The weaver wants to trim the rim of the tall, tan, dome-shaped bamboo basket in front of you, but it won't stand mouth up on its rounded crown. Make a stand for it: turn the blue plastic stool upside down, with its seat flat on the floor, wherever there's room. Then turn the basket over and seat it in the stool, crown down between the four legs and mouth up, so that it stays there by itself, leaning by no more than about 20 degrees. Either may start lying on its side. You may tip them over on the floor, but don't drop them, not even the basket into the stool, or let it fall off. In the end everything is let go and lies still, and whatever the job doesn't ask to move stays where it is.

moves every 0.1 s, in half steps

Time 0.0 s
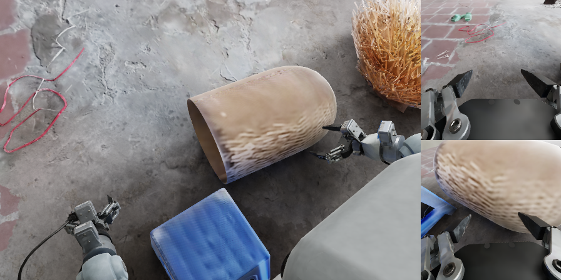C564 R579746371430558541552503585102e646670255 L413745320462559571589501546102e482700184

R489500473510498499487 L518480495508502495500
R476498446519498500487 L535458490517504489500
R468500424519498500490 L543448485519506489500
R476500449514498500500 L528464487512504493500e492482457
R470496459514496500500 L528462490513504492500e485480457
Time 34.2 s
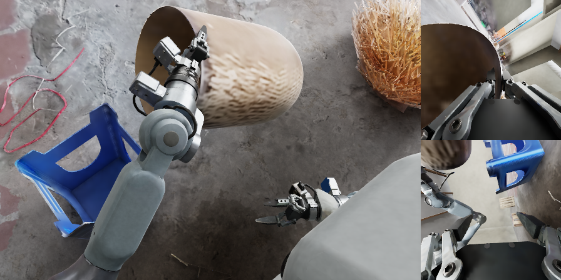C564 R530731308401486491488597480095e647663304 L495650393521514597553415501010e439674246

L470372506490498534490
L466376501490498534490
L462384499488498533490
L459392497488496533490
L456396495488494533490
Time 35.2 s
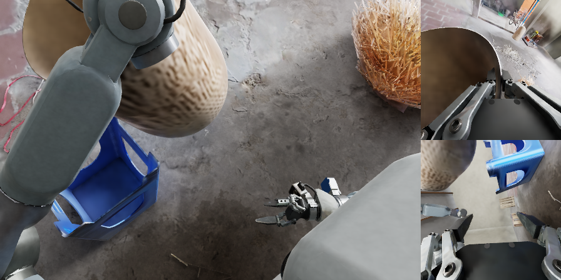C564 R530731308401486491488597480095e647663304 L478605387500549587590462522010e427619266

L434440469484490532491e493386478
L436460463485490531491e486394462
L425472458488488530491
L443488467490492522491
L451506468492494516491e484456459
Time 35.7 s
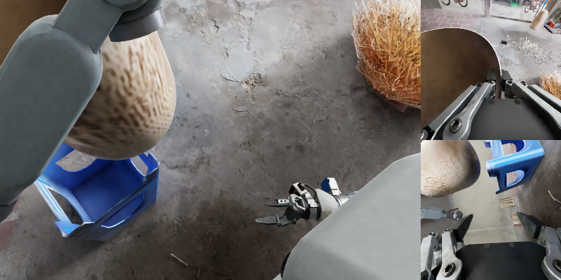C564 R530731308401486491488597480095e647663304 L464598377482558579594488531010e425599259

L450524460490494515491e477458447
L437530457491490518491
L450542463493492514491
L463548469496496509491e477492451
L467546474497498505491e479484448
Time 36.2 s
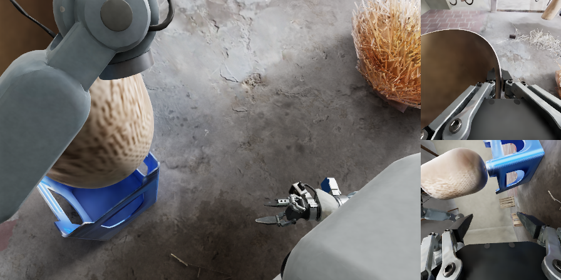C564 R530731308401486491488597480095e647663304 L454608368474561575594499534010e419594248

L468530479498496506491
L478524486
L483524489e494480470
L484522492e496470466
L478510493
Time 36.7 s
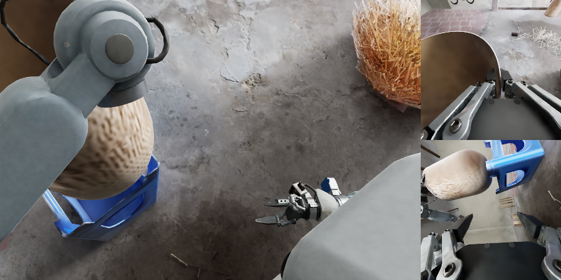C564 R530731308401486491488597480095e647663304 L452615365473561574594500535010e417591241

L482508495
L483508496e500478478
L486512496e502472475
L483506494
L482504495
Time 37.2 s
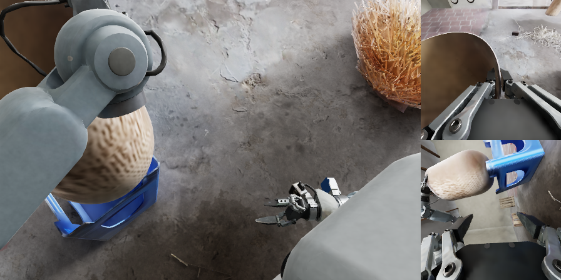C564 R530731308401486491488597480095e647663304 L451618364472561574594500535010e417587237

L487498498
L488496500e501490491
L490496501e503490492
L488494500
L487494501
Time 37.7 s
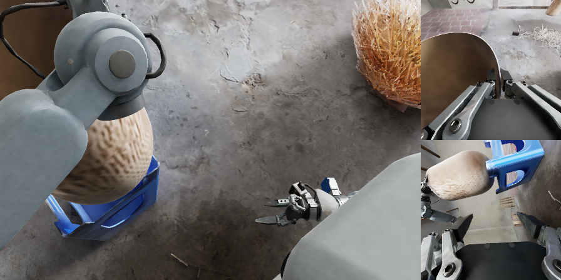C564 R530731308401486491488597480095e647663304 L450619363472561574594501535010e417586236

L490494501
L494496501
L497496501
hold
hold
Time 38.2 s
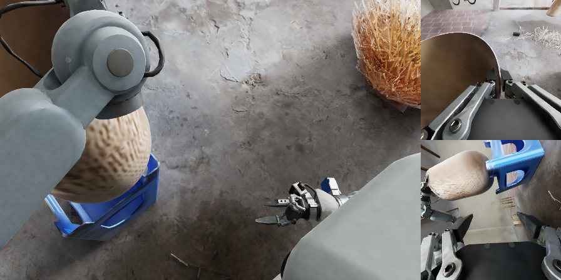C564 R530731308401486491488597480095e647663304 L449618363471561574593501536010e417586236

hold
hold
L498512503498500503490
L497522508497502508490
L499528509495502511490
L502532508493500510490e513480513
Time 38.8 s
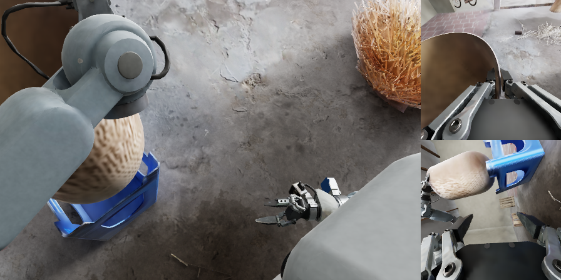C564 R530731308401486491488597480095e647663304 L448621365468560573593506536010e418586238

L503530509495500508490e516474513
L499522509496500509490
L498516506497500508490
L499514502
L499516502e506486499
